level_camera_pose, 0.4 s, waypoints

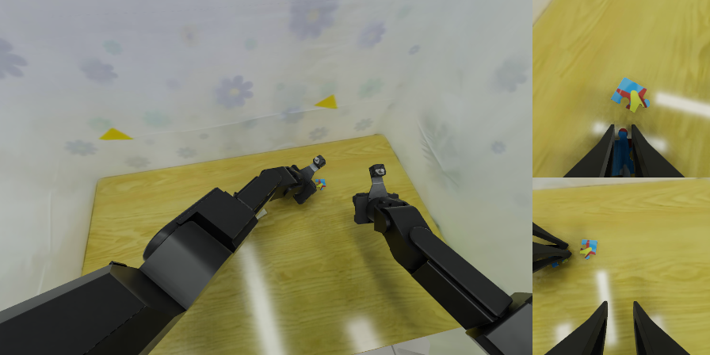R 256 582 268, -6 77 63, 99 0 10, 24. L 139 663 352, 55 76 34, 54 -1 -84, 17. Base. Camera 678, 0 87 50, 100 -1 0
R564645317494577563599500510024 L535666338555576534554499416017 B500500500

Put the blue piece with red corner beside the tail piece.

L534666339555577534553499415016
